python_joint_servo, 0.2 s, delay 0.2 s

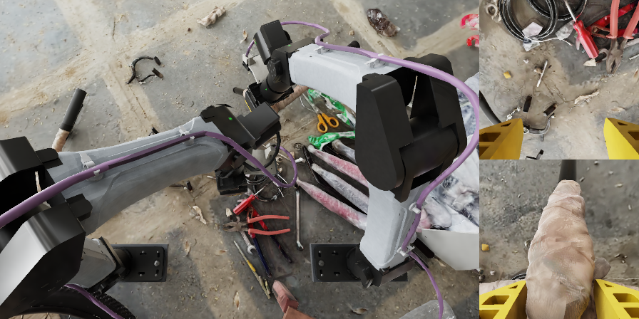R joints 24 128 89 -36 -6 -5, 420 -62 188, 18 20 -96, 51 -86 -8, 43. L joints -51 107 68 -52 3 32, 201 16 229, -4 -2 -100, -99 -12 4, 54. Camera 84 0 799, 26 0 -97, 0 -100 0
right.servo_j([0.419, 2.242, 1.548, -0.630, -0.108, -0.091])
right.gripper.move(0.043)
left.servo_j([-0.888, 1.867, 1.194, -0.904, 0.044, 0.563])
left.gripper.move(0.054)

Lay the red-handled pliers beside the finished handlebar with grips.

right.servo_j([0.361, 2.254, 1.391, -0.207, -0.309, -0.267])
right.gripper.move(0.000)
left.servo_j([-1.057, 1.956, 1.101, -0.716, -0.008, 0.400])
